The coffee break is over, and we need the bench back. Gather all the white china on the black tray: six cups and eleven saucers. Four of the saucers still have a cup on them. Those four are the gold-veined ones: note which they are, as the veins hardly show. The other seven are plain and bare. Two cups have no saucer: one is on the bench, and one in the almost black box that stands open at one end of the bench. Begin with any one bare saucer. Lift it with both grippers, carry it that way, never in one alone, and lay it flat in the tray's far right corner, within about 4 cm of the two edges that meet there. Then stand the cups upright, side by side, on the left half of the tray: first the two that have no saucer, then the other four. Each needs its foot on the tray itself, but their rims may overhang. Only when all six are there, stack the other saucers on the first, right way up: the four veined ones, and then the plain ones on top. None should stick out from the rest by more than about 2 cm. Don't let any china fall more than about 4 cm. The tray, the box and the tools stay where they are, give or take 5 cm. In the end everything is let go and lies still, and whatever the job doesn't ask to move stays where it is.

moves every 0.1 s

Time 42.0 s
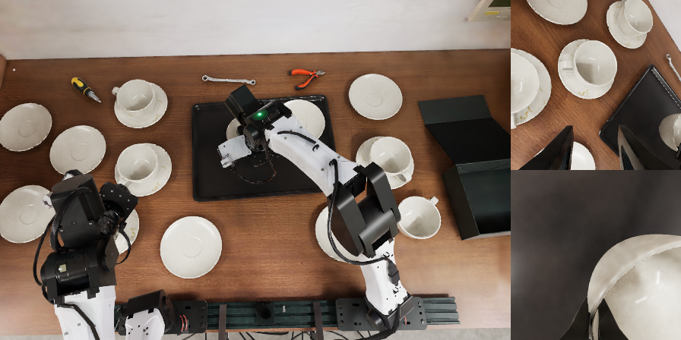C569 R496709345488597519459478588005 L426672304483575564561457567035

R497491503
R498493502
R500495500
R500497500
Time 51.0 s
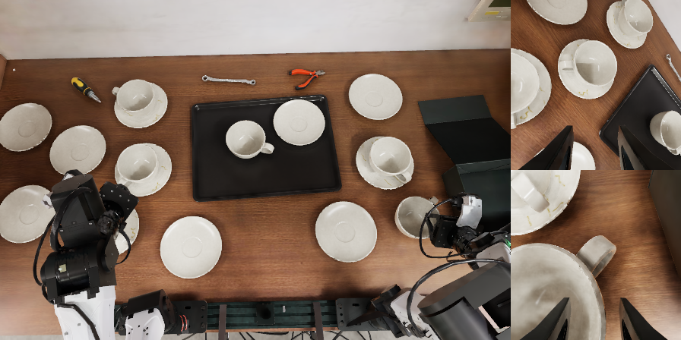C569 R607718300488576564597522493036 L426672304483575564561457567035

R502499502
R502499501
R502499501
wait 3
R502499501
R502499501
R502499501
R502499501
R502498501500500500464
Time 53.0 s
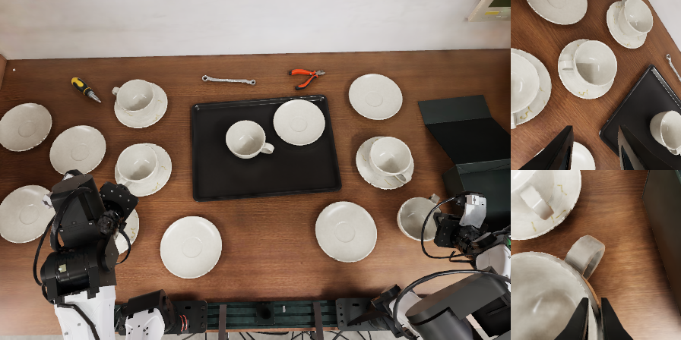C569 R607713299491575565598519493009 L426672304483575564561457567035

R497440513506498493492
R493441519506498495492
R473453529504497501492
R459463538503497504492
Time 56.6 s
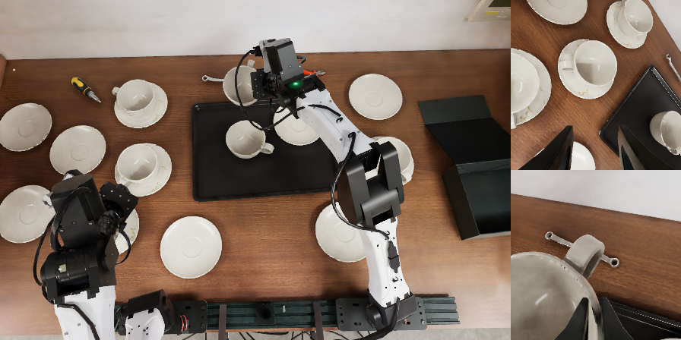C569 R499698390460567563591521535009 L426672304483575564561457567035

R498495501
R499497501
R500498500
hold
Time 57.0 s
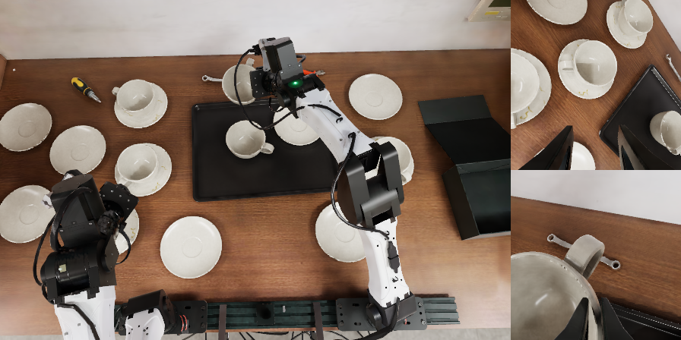C569 R498697391460566564591521536009 L426672304483575564561457567035

hold
R500507499499500500492
R500514498497500499492
R501529495494500498492
R501542493492499497492
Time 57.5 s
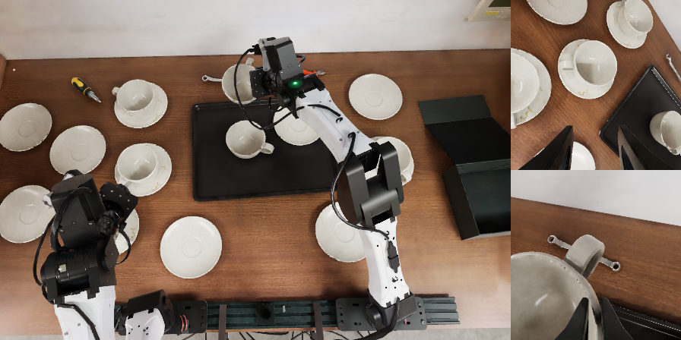C569 R498698391460566564591521536009 L426672304483575564561457567035

R501555492490499496492
R501561491488499496492
R501555492489499496492
R501544493491499497492
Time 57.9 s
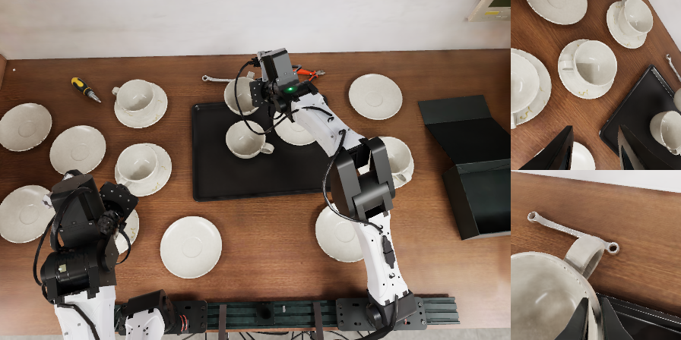C569 R499712390463572558592520534009 L426672304483575564561457567035

R501527494494499498492
R500514495496499500492
R500508496497499500492
R500508496497499500492
R500508496497499500492
R500508496497499500492
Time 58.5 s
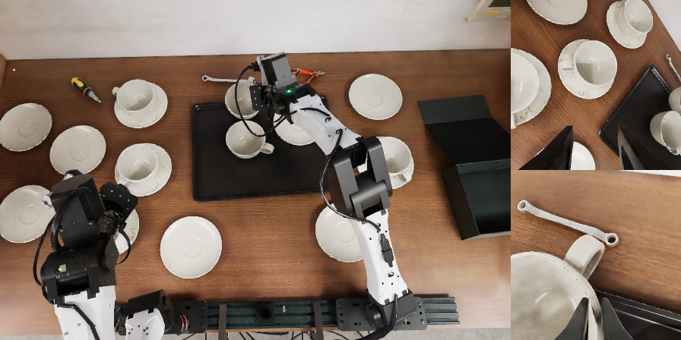C569 R499715390463574556592520534009 L426672304483575564561457567035

R500508496497499500492
R500507497
R500507498
R500504499
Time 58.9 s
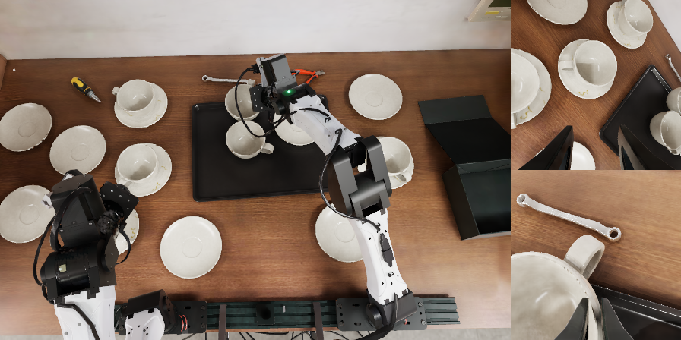C569 R499716389462575555592521534009 L426672304483575564561457567035

R500502500
hold
hold
hold
R501501500500501500515
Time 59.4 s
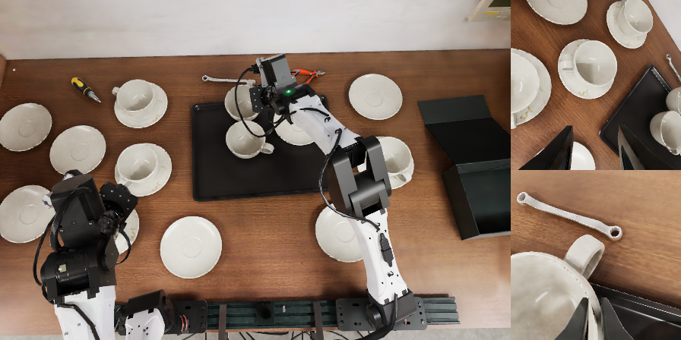C569 R498716389462575554592522534009 L426672304483575564561457567035

R501501500500500500515
R501501500500500499512
R502503499
R502504499
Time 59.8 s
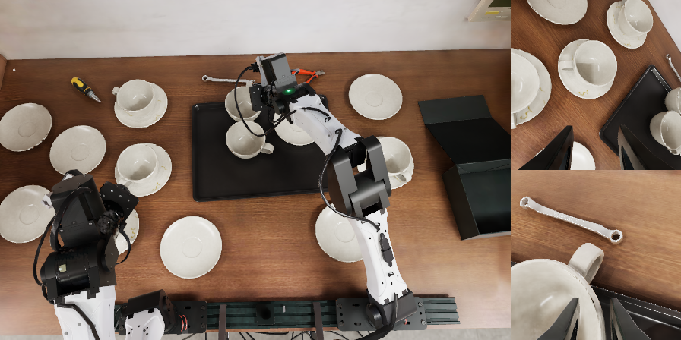C569 R498715389462574555591522534022 L426672304483575564561457567035

R502505498
R506497492498501498500
R510488485496501497500
R516475477495502496500
R520458474496502496500
R529446476499504496500
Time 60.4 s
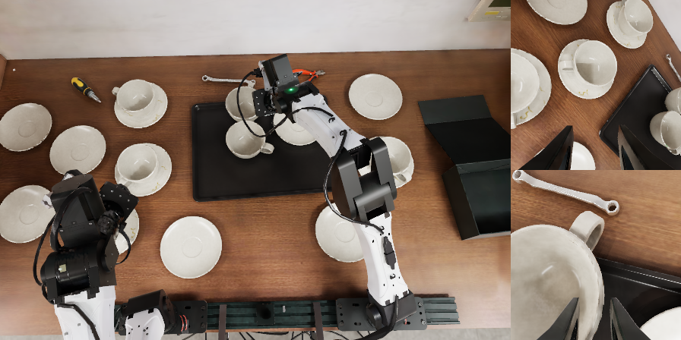C569 R502713381465581548592521532022 L426672304483575564561457567035

R536448477501505495500
R556462468497509491506
R575475461492513487506
R588483457489515484508
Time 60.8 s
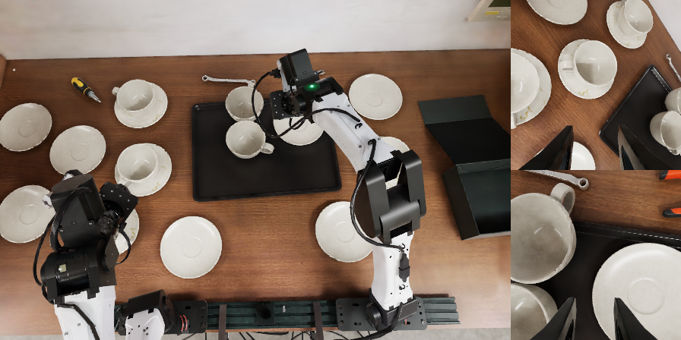C569 R517702370476587543596515523029 L426672304483575564561457567035

R590483458488516483506
R590486456487516483506
R589489456486516483500
R585493457485515484500
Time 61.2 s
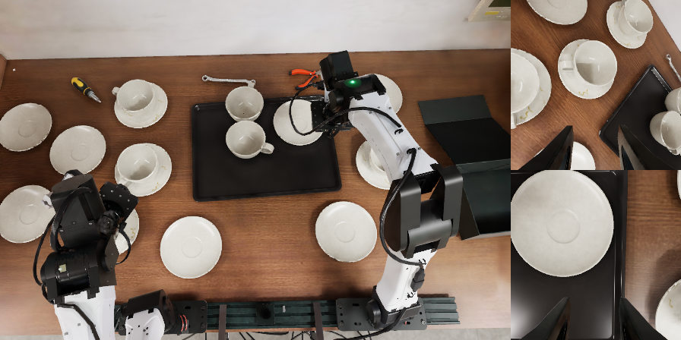C569 R545700355497596526600502503036 L426672304483575564561457567035

R581495460486513485500
R568496464489510488500
R559495467491507490500
R542502474495503493500
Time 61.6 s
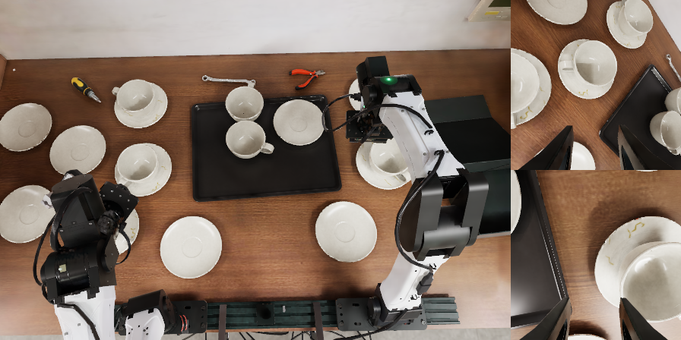C569 R564700346509599513599492491036 L426672304483575564561457567035

R530511480497501495500
R518515485498499496500
R512514490499498497500
R509506492500498497500
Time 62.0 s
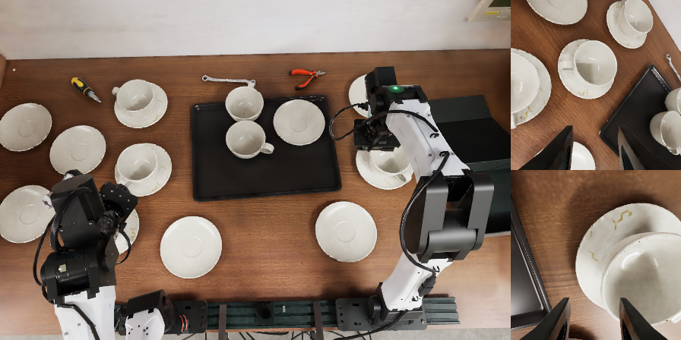C569 R570706342511599510599490491036 L426672304483575564561457567035

R508501492
R508498493
R508497494
R508497494
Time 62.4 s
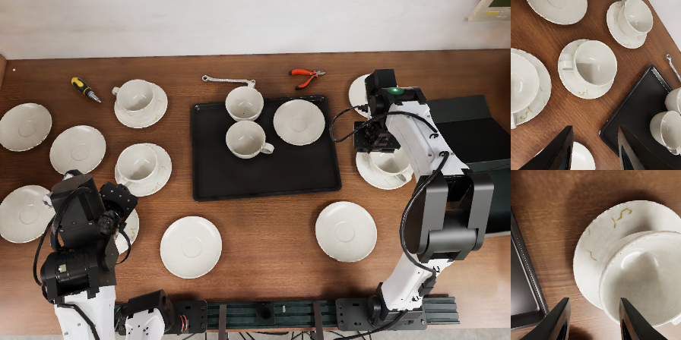C569 R570707342512599509599489491036 L426672304483575564561457567035

R506496495
R504496497
R502497499
hold
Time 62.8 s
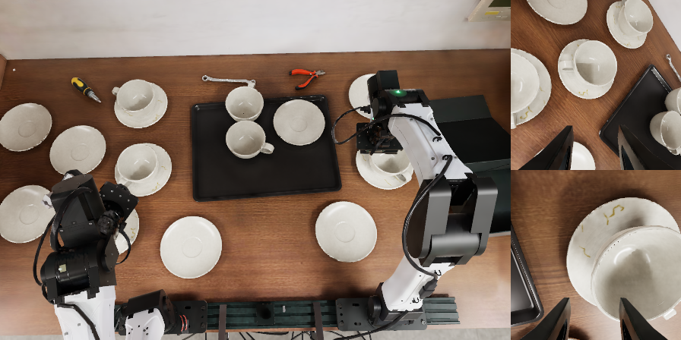C569 R572705340514599510599487492036 L426672304483575564561457567035

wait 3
R500507501498501500500
R501513501497501499500
R503524501495501498500
R505534500492501496500
R505538497490501496500
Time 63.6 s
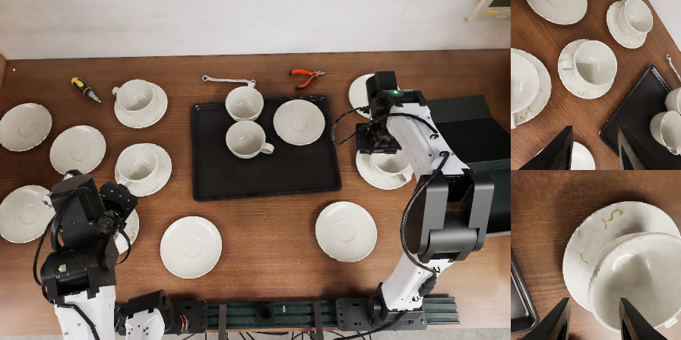C569 R573709341516598508599485492036 L426672304483575564561457567035

R505536496490501497500
R503524497493501498500
R502517498495501499500
R501513499496501499500
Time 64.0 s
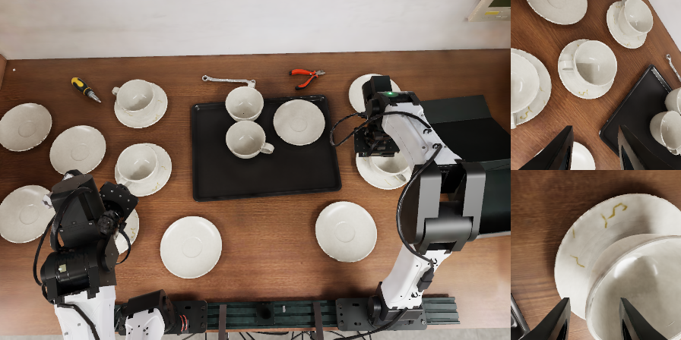C569 R573713341517598504598483492036 L426672304483575564561457567035

R500513499496501499500
R500513499496501500500
R500513499496500500500
R500509500
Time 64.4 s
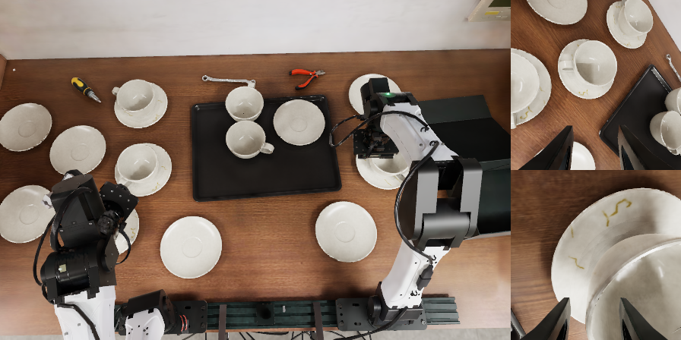C569 R574716340518598502598482493036 L426672304483575564561457567035

R500503501
R500499502
R500499503
R500499503
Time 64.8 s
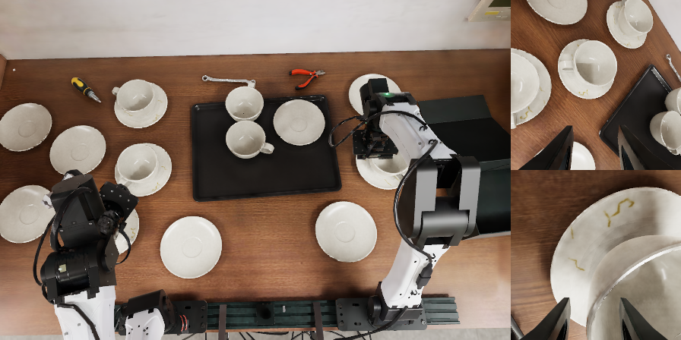C569 R574717340518598501598482493036 L426672304483575564561457567035

R500499502
hold
hold
hold
hold
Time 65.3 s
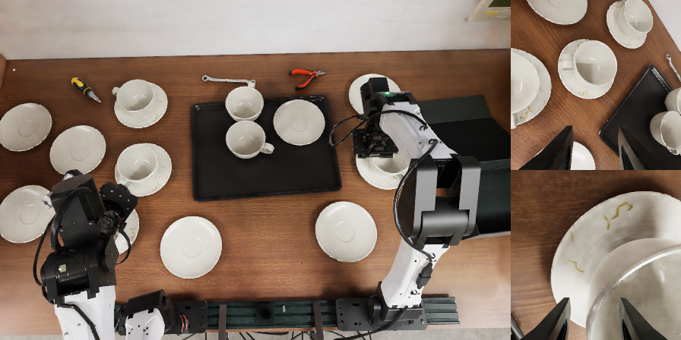C569 R574717341518598501598482493036 L426672304483575564561457567035

R499500499500500500464
R499500500500500500464
R499500499500500500488
R498500500501500500495
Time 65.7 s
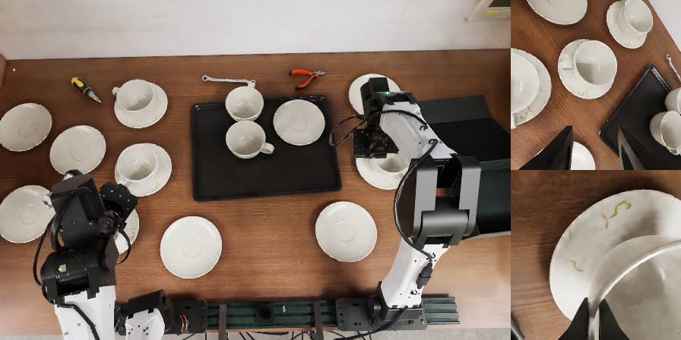C569 R574717340518598501598482493006 L426672304483575564561457567035

R498500500501500500495
R499500500500500500495
R499491496502500500495
R499481494503500500495
R497460499508499501495
R496438506513498501495
R487433504512495500495
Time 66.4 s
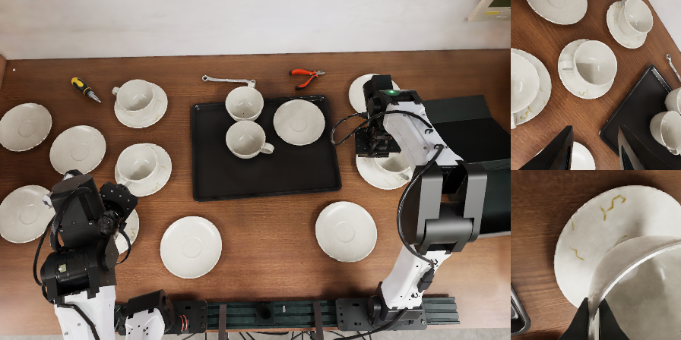C569 R573710340517599503598484492006 L426672304483575564561457567035

R480437503510493499495
R462459487503485499495
R448477472498478499495
R434480468499472499495
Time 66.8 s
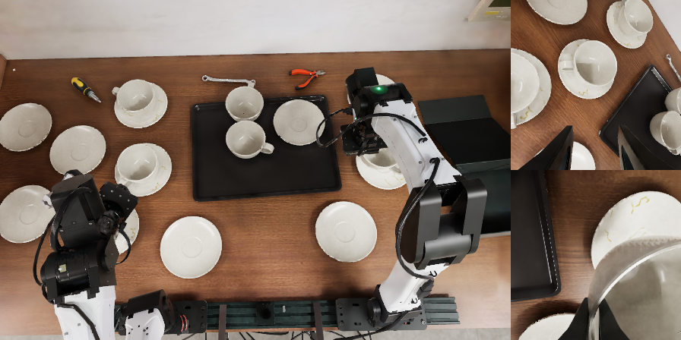C569 R560700336516599507598484508006 L426672304483575564561457567035

R427480465500469500495
R421477472505467502495
R419476476507467503495
R420482475506467503495
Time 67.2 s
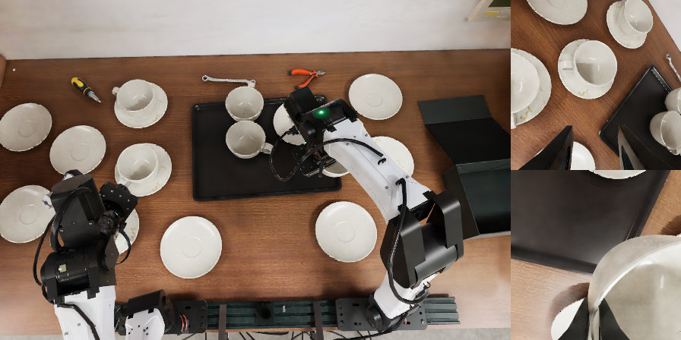C569 R532698327511599512589485544006 L426672304483575564561457567035

R420487476505467503495
R421487478505468504495
R423489479504469504495
R433493481503475503495
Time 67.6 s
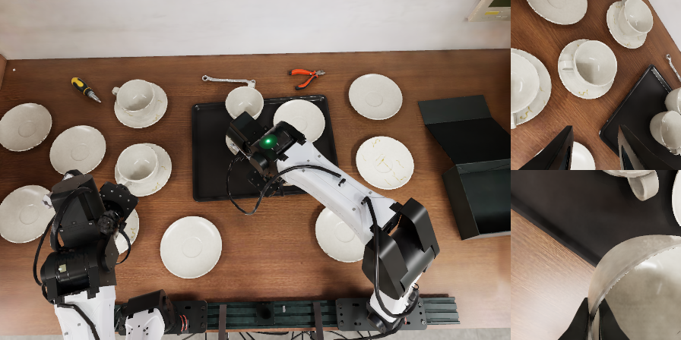C569 R506696319503599517569486571006 L426672304483575564561457567035

R442494484502480502495
R457497490503488502495
R469500493502493502495
R484504497502497501495
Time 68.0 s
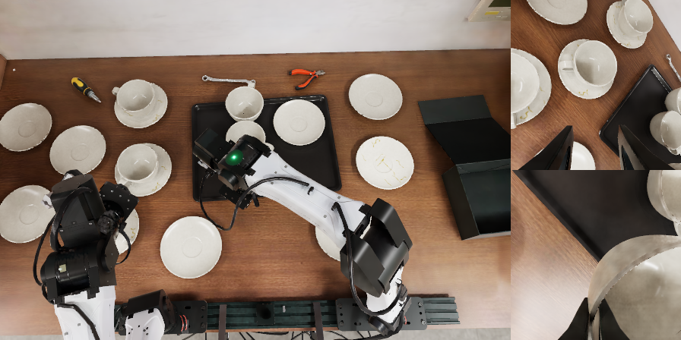C569 R492698314499599516558487580006 L426672304483575564561457567035

R490505502503499501495
R494501502503499501495
R498500500
hold
